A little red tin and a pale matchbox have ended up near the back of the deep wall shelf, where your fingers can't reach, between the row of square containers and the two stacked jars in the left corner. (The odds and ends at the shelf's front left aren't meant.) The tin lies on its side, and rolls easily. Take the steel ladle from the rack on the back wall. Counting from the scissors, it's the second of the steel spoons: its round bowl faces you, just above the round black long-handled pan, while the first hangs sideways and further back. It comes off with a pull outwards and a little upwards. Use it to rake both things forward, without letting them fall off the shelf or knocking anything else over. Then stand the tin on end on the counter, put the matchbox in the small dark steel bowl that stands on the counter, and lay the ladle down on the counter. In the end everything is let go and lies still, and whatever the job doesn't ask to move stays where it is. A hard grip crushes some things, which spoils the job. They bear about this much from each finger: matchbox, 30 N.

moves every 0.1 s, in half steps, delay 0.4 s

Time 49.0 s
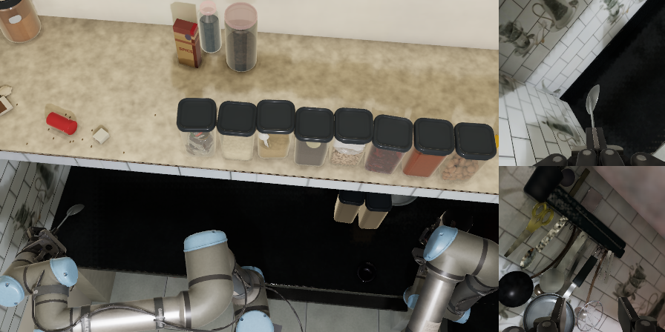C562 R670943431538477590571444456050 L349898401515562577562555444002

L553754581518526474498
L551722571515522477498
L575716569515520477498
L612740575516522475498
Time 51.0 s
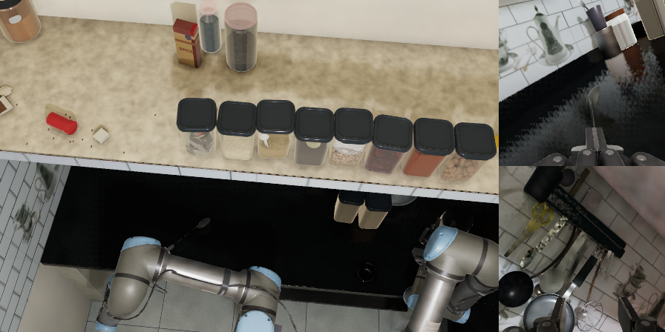C562 R670943431538477590571444456050 L417999442571508570561542433002

L500500500500500500540
L500500500500500500540
L500500500500500500533
L500500500500500500521
L500500500500500500509
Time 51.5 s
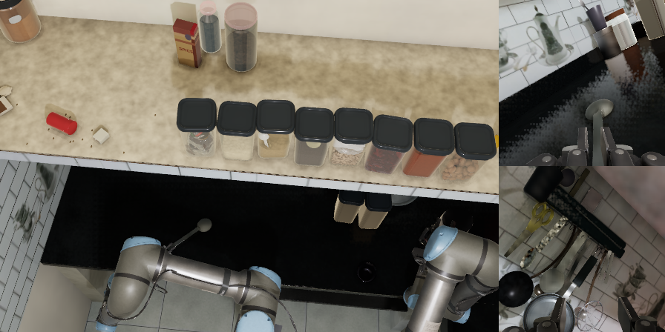C562 R670943431538477590571444456050 L417999442571508570561542433033

hold
hold
L491492498501502504500
L464472495499508513500
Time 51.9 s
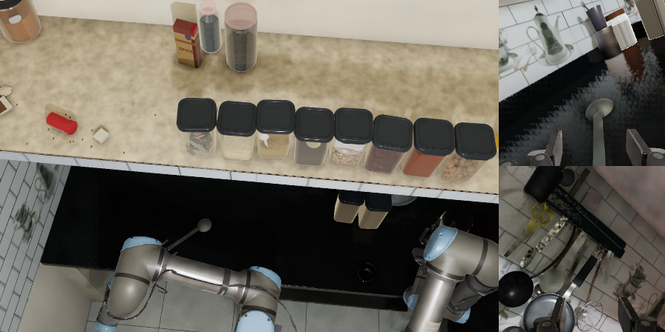C562 R670943431538477590571444456050 L417999442571508570561542433060

L423436492498518530500
L380396487494528545500
L350354481490534561500
L322312472483536573500
L308264463475534584500
L375334474482522557500
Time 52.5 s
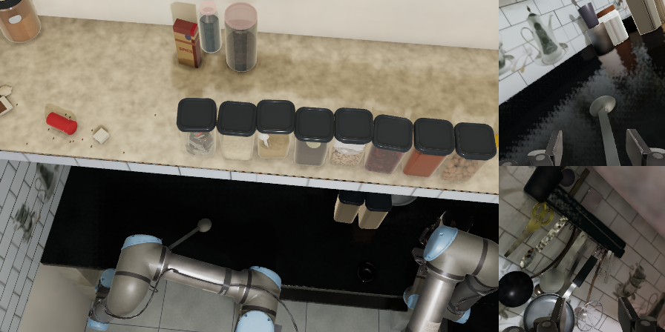C562 R670943431538477590571444456050 L402999440577524560542551425060

L377302467479518562500
L368240455475516575500
L384266463479512566500
L407240455477506566500
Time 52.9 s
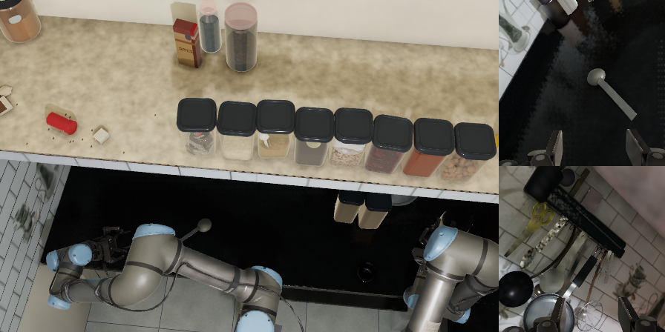C562 R670943431538477590571444456050 L374997434568561541506551414060

L419180439472500578500
L432214448477500568500
L469212440481494565500
L498176426480488572500
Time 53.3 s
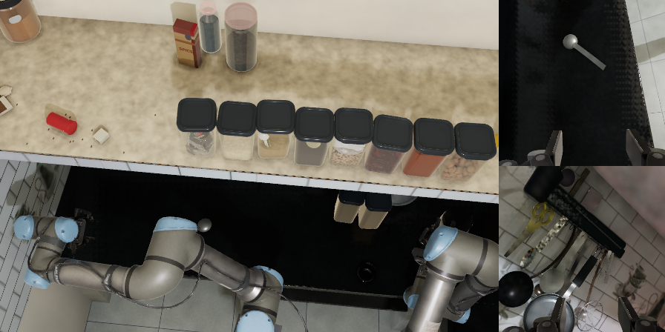C562 R670943431538477590571444456050 L353950426535591524479532408060

L503210435484488562500
L534236435488486555500
L557234426491484556500
L553266436491486550500
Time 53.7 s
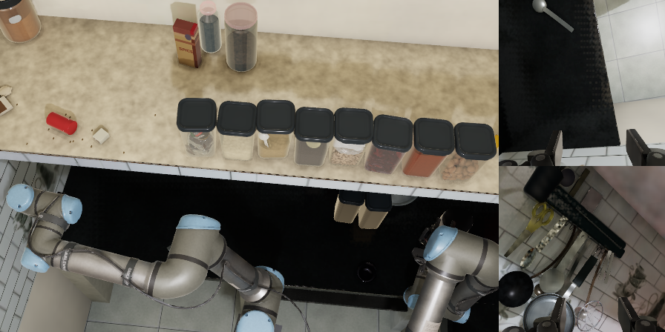C562 R670943431538477590571444456050 L347890413488599510474507404060

L560318446494488539500
L557350451496488532500
L561350450496488532500
L530434479500494515500
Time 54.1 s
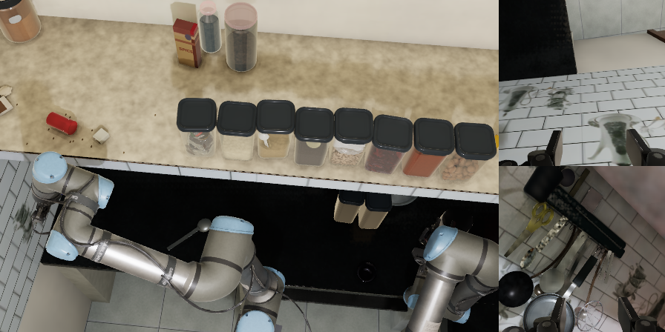C562 R670943431538477590571444456050 L355848401458591502483494402060

L507484496
hold
hold
hold
